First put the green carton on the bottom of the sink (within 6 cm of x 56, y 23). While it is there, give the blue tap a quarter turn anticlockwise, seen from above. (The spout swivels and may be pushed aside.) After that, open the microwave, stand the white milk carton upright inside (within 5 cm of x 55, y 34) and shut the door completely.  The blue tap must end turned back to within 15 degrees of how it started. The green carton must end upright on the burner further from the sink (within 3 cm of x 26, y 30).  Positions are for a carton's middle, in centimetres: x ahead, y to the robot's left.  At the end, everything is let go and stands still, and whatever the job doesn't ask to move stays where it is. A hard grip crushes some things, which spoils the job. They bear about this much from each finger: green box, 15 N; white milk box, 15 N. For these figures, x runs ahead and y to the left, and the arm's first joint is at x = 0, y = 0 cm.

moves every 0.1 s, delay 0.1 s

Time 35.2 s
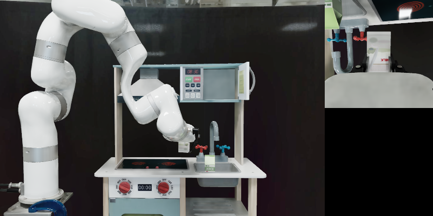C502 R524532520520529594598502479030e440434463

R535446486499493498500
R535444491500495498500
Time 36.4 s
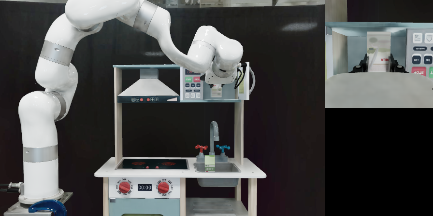C502 R554484532504530595600500496031e448438464

R499501531
R499504518
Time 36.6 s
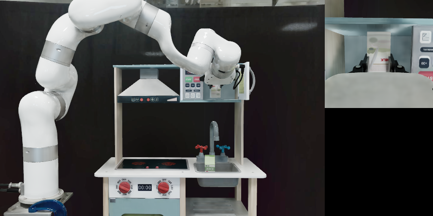C502 R554484538504530595600500496031e449439466

R499506507
R501504500
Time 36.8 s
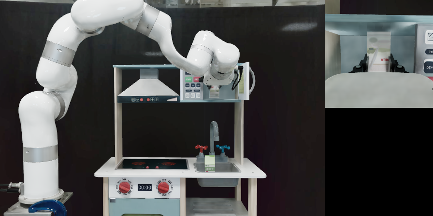C502 R554485541503529596600499497031e450439466

hold
R500500500500500500515
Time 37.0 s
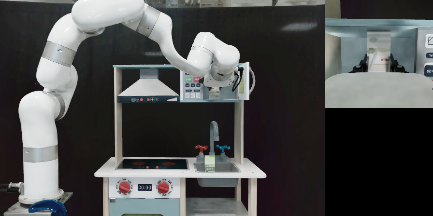C502 R554486541503529595600500497031e450439466

R500500500500500500515
R500500500500500500511
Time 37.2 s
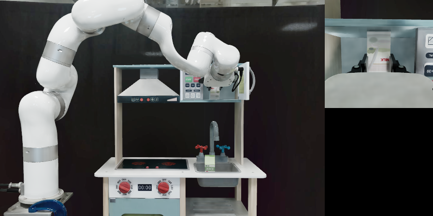C502 R554486541503529595600500497042e450439466

hold
hold
